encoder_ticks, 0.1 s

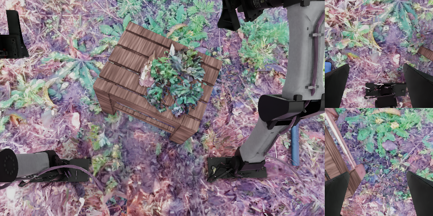R joints 3 113 141 -85 -28 -29, 410 -224 292, 44 49 -75, 66 -74 -9, 87. L joints 11 84 108 -85 6 9, 278 353 308, 49 0 -87, 1 -100 1, 84. Camera -19 10 850, 27 -6 -96, -2 -100 6
2082,3339,3647,1081,1733,1721,87,2176,3007,3280,1082,2115,2151,84

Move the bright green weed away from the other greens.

2084,3340,3648,1079,1736,1719,87,2063,2982,3267,1083,2098,2112,80
